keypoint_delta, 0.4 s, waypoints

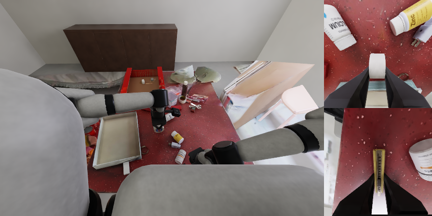R 159 560 162, 0 100 0, -43 0 90, 19. L -18 510 361, 0 100 0, 17 0 -99, 30. Base. Camera 575, 0 72 69, 100 0 0

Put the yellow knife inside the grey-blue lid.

R499500500493500518509500483 L457431513497501533508500474 B500500500
